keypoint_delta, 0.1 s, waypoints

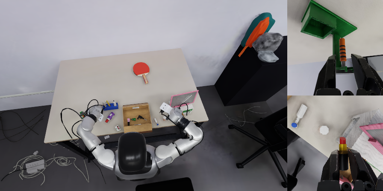R 175 930 442, -1 91 41, 58 -33 75, 15. L -412 977 456, -63 76 17, -26 -1 -97, 23. Camera 1051, -1 84 54, 100 1 0

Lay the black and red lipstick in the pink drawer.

R536500496512487531498495504 L500500500500501495502501504
